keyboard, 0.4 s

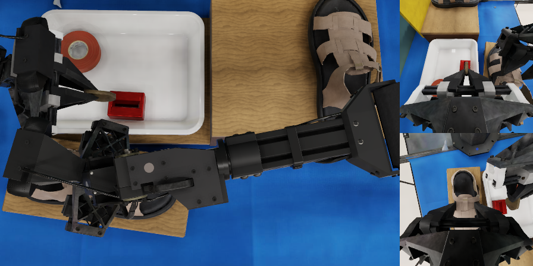R -160 651 70, -45 89 9, 19 0 98, 48. L -156 646 201, 74 67 1, 2 0 -100, 3. Camera 777, 2 98 21, 100 -2 0

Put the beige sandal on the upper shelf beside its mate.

R> s1 x11 L> d12 f14 w5 e1 j6 x3
